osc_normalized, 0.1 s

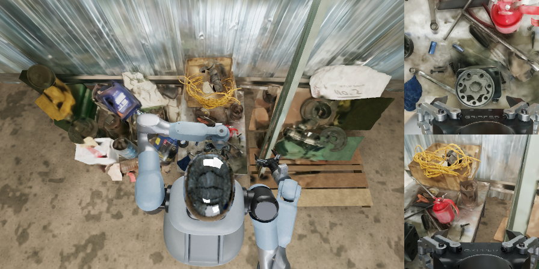R 294 -339 252, 79 20 -59, 26 -97 2, 104. L 313 -66 182, 0 0 -100, 0 -100 0, 104. Camera -26 18 1388, 35 1 -94, 3 -100 0

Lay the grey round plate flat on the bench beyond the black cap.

[0.000, 0.000, 0.000, 0.000, 0.000, 0.000, -1.00, -0.001, 0.003, -0.007, 0.000, 0.000, 0.000, -1.00]
